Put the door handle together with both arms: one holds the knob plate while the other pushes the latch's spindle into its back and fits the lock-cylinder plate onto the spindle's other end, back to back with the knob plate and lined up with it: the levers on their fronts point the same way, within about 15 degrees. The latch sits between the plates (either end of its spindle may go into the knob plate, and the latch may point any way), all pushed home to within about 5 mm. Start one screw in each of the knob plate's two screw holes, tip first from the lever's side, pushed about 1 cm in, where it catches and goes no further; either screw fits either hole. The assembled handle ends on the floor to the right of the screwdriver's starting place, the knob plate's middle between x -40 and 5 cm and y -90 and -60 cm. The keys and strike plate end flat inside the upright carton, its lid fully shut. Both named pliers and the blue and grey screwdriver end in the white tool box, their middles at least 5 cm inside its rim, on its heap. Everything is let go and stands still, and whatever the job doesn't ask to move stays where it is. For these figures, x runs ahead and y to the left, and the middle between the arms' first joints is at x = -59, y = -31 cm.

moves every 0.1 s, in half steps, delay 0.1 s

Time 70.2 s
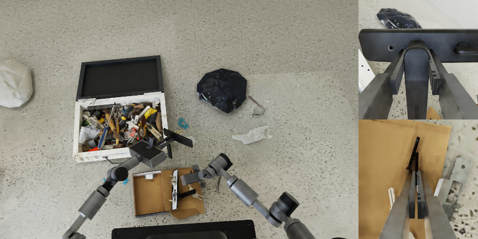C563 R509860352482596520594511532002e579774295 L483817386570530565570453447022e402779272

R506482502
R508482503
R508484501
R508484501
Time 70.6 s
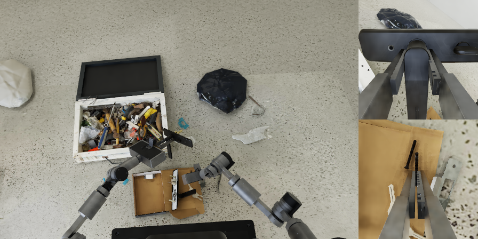C563 R511856352482596520594511532002e581774296 L483817386570530565570453447022e402779272

R504490500
hold
hold
hold
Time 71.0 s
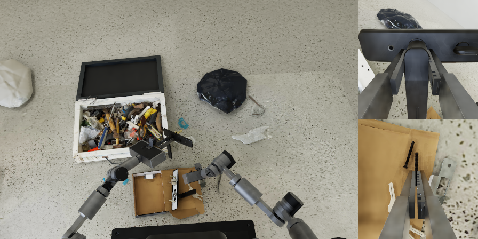C563 R512855352482596520594511532002e583774296 L483817386570530565570453447022e402779272

R500498502e498498502
R496494504500506502498e498498502
R491488507502512504498e500500500
R487482511503518508498e502502498
R485476515503522510498e504502498
R483472517505526512498e504502498
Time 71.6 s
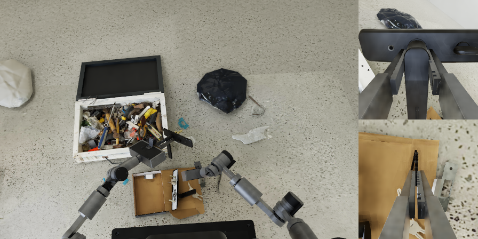C563 R509851354480595524596515522002e583774296 L483817386570530565570453447022e402779272

R480466518505530516498e504504496
R478462518504532518498e504504496
R476458520504536520498e504502496
R476454520504536522498e504502496
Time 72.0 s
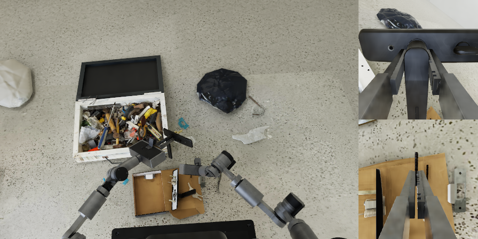C563 R505844358475591532596527498002e584775295 L483817386570530565570453447022e402779272

R478450520502538524498e504502496
R476446518502538526498e504502496
R476446518502536528498e506504497
R478444518501536530498e506504495
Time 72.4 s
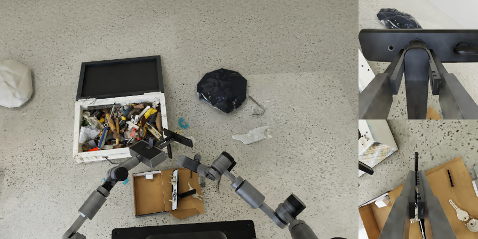C563 R499832362468585542584546472002e585775294 L483817386570530565570453447022e402779272

R483442517501536530498e506504495
R483442513500534530498e506502497
R485446513500530530498e504502496
R485448511500528530498e504502496
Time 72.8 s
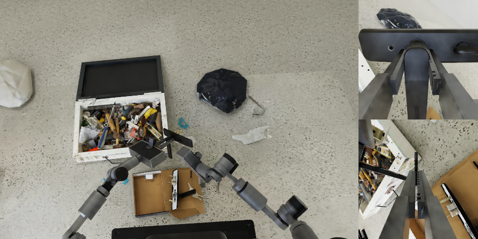C563 R495820366462577552561563452002e586776294 L483817386570530565570453447022e402779272

R487452509498526528498e504502498
R489458507498522524498e502502498
R494462505498518520498e502502498
R496470504499512516498e502502498
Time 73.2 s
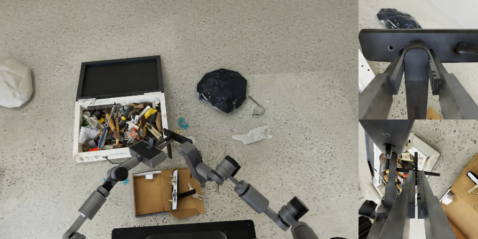C563 R493810367457569558537572441002e587776293 L483817386570530565570453447022e402779272

R496478504499508512498e502502498
R498488502499506508498e500500500
R500496500e500500500
hold
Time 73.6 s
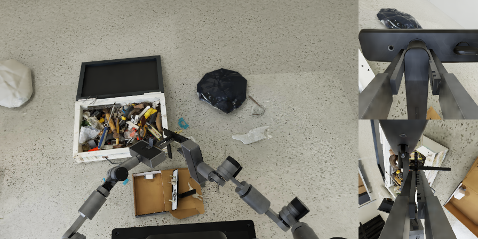C563 R492806368456566561527574439002e587777292 L483817386570530565570453447022e402779272

hold
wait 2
R503496510e499496508
R510488527e501490518
R512486529498502500498e500488520
